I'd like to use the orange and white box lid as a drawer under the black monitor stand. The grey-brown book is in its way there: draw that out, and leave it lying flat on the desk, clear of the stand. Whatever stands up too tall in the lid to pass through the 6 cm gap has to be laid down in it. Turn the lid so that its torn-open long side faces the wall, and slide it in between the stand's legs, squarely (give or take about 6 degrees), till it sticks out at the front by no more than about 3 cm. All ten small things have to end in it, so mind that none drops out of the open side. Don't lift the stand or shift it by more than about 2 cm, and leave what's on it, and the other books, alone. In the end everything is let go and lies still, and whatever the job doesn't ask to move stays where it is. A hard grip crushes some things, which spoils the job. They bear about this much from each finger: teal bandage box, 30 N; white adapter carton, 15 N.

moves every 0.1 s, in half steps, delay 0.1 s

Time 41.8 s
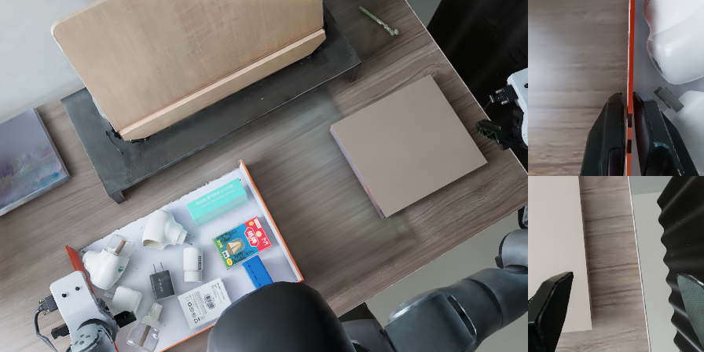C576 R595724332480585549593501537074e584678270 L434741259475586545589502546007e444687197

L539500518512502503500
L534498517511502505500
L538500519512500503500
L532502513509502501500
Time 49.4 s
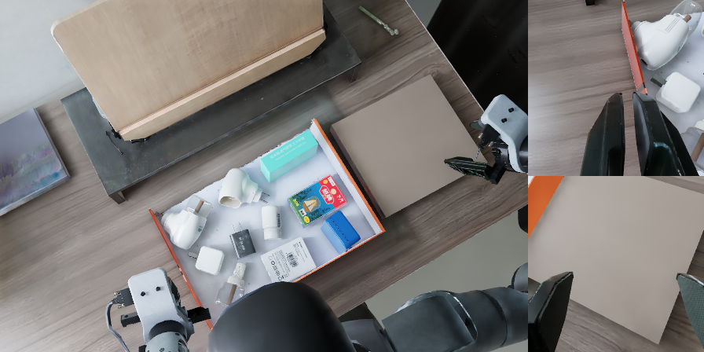C576 R575720318438572532558514580074e588679260 L463721265484572568596496527007e449694196

R470494481503480514500 L461474501513514509500
R469494482503480514500 L460474503515514510500
R471494479504480512500 L460476500514516511500
R469496478504478512500 L454480497513516513500
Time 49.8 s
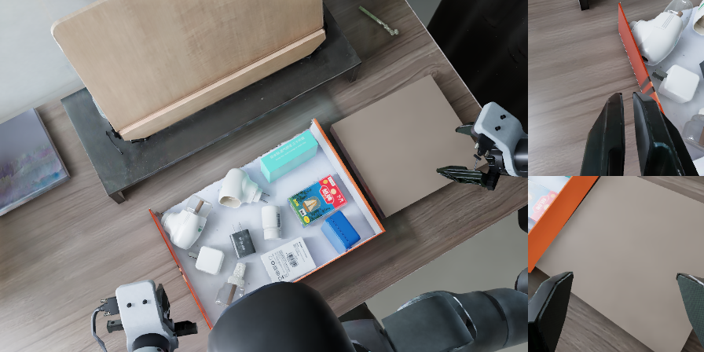C576 R570719315430567525546516587074e588679260 L460720262493569572599493516007e449688188

R471496479504478512500 L455478500513514513500
R471496479503478514500e501492503 L453480499511514512500
R471498479503480514500e502490504 L456482495511516512500
R469496478503480514500 L454482494511516512500
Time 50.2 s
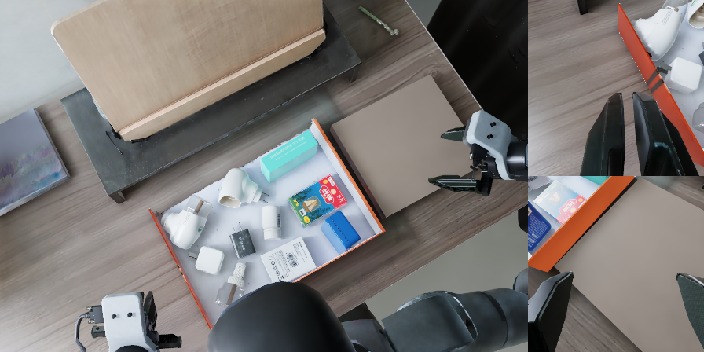C576 R565719311424563515532517593074e588679260 L457719260502566575600493504007e452684182

R471498482503482514500 L457480496511514512500
R472496480503480514500 L457482496511516512500
R471498479503480514500 L458484495511516512500
R472500477501480513500e498498506 L457484494511518512500
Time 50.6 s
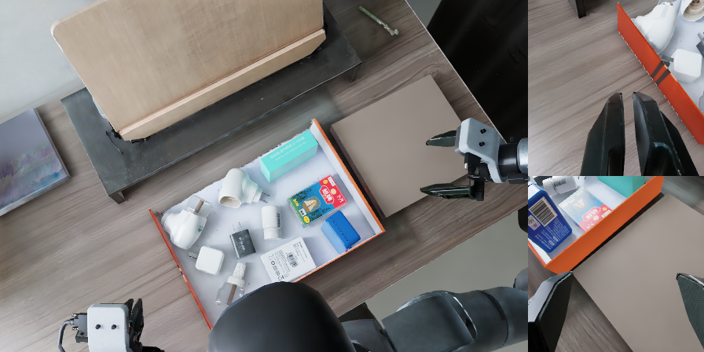C576 R560718308418557507520517597075e588679261 L453718258510563577600493493007e455682179

R472498480502480511500e499494509 L458484495511516512500e500480493
R472498480503480514500 L459486493510516511500e499482494
R472500480503480514500 L460486491510518511500
R472500480503480514500 L460486491510520511500
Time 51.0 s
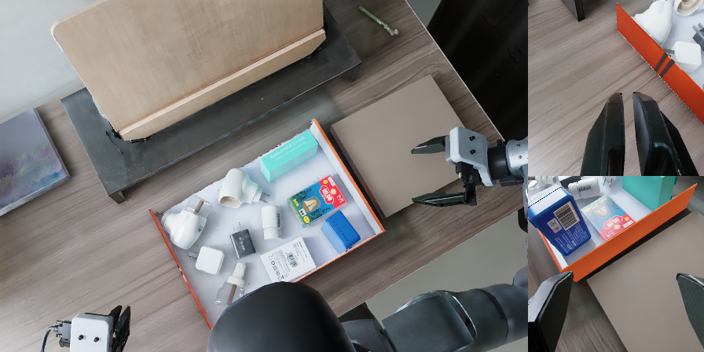C576 R556718304415553496506516599075e587679262 L449717255518560578598493482007e456680177

R475500479502482511500 L463488491509518513500
R475500479501482513500 L469490497507510512500
R472498480501480513500 L477490502505504510500
R471500479503478514500 L483492504504500509500
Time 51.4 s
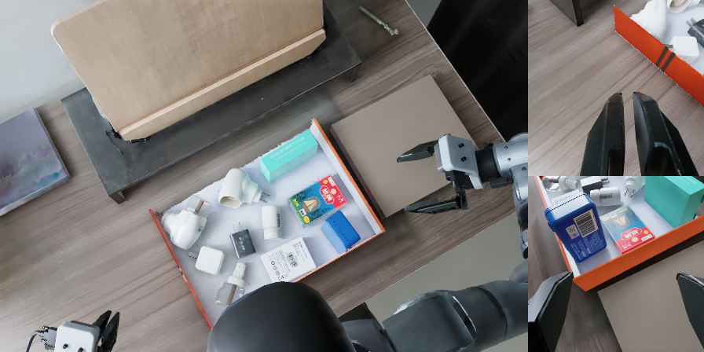C576 R551718301413548486492514599075e586679264 L446717254524557578597494475007e456679177

R473502478501482513500 L485490505502500511500
R475504479501482513500 L484492506502500511500
R475502479501482513500 L484492506502500511500
R475504479502482511500 L488492504503500507500
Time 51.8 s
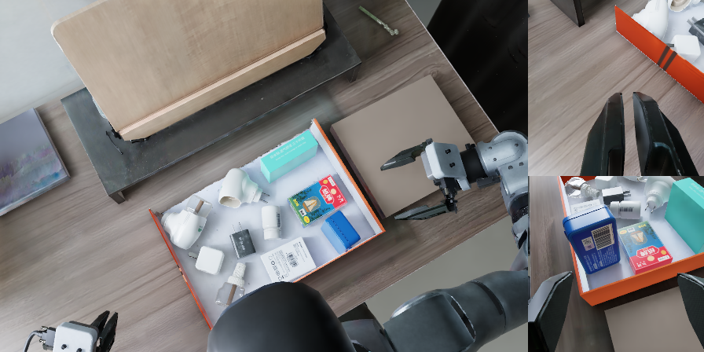C576 R546718297413543475477510597075e585677268 L446717254523558578596496474007e455679177

R479506477499484509500 L491494504
R480504483499484509500 L494496501
R482504484499484509500
R485506483499488509500
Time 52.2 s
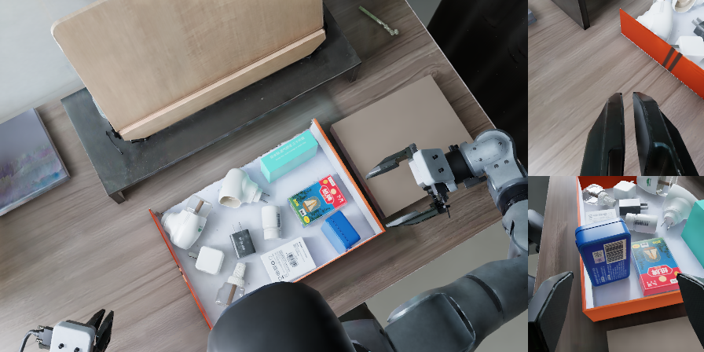C576 R541718294414538465466508594075e583677272 L444716254522557579597499474007e455679177

R489508484498490506500
R491506487498490506500
R492504490500490504500
R495506492500494504500
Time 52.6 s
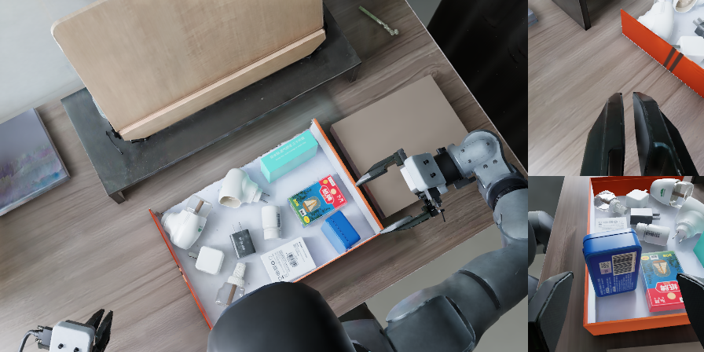C576 R539719292416535459458506591075e581676276 L444716254522557579597499474007e455679177

R497506493498494503500
R496506495500494504500
R494504494500494504500
R496506495500496504500
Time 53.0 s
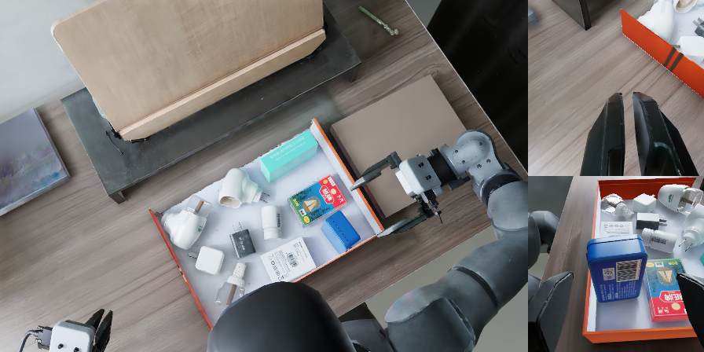C576 R538719290417534456454504589075e579675278 L444716254522557579597499474007e455679177

R495504497498496503500
R494504498498496503500
R496504500500494504500
R495504497500494504500
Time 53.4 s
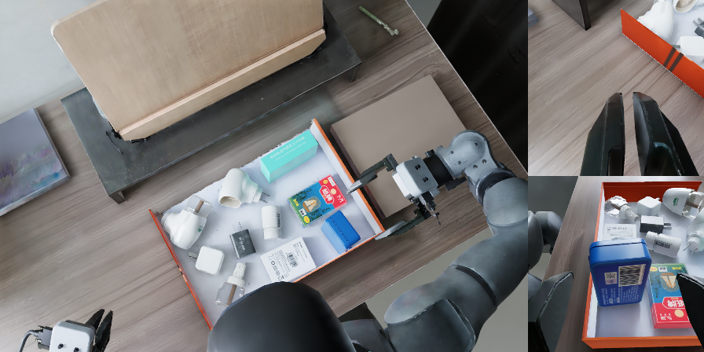C576 R536719289418533453451504587075e578675279 L444716254522557579597499474007e455679177

R495504497500494504500
R497504498498496503500
R494504498500494504500
R494504498500494504500
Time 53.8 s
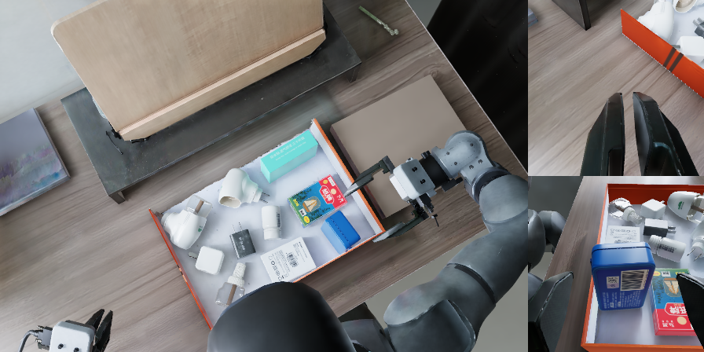C576 R536719288419532451449503586075e577676280 L444716254522557579597499474007e455679177

R492504497500494504500
R494504498500494504500
R496502500500496504500
hold
